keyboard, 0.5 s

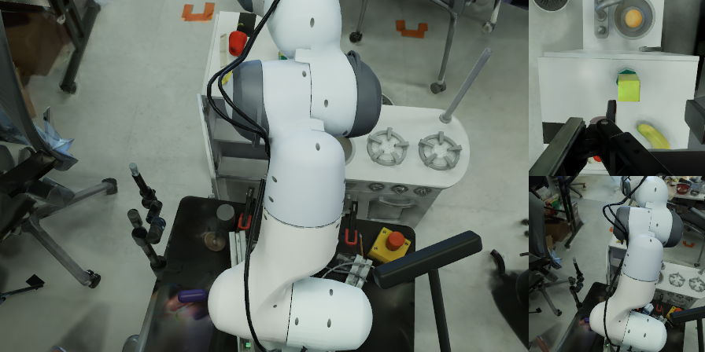R 55 922 902, 12 99 0, -5 1 -100, 65. Camera 1106, 0 89 46, 100 0 0

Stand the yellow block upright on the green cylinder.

> f1 x1
